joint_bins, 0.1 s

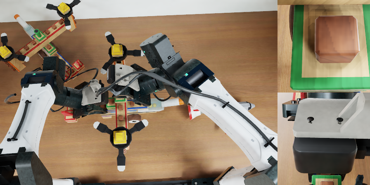R joints 36 92 87 -46 -40 -40, 267 81 295, -1 81 -59, 100 1 1, 18. L joints 1 90 67 -68 44 91, 266 139 179, 0 -70 -72, -100 -2 1, 32. Camera 30 27 893, 36 -1 -93, -5 -100 -1

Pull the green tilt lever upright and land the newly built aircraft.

128 128 128 127 129 127 112 128 128 128 128 128 129 0
